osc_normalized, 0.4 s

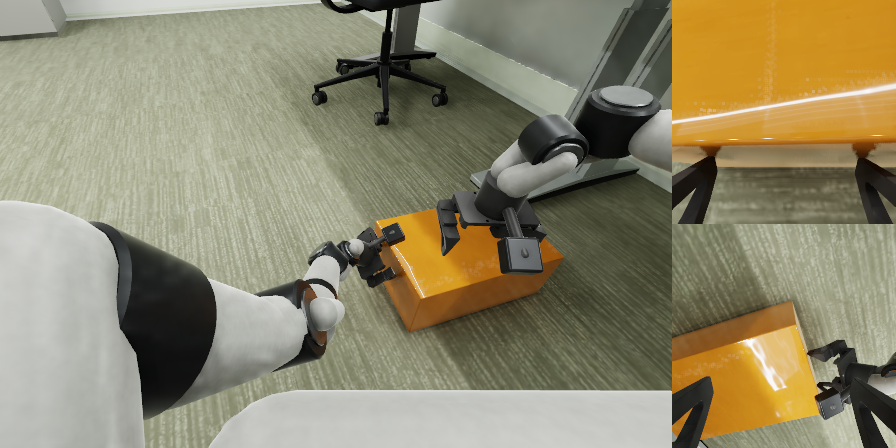R 405 -165 385, 1 2 -100, 1 100 2, 89. L 601 -79 111, 33 -65 -68, -94 -30 -17, 89. Base. Camera 63 59 776, 71 -1 -70, 0 -100 2

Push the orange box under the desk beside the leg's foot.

[0.000, 0.000, 0.000, 0.000, 0.000, 0.000, -0.98, 0.000, 0.000, 0.000, 0.000, 0.000, 0.000, -0.98, 0.115, 0.036, -0.050]
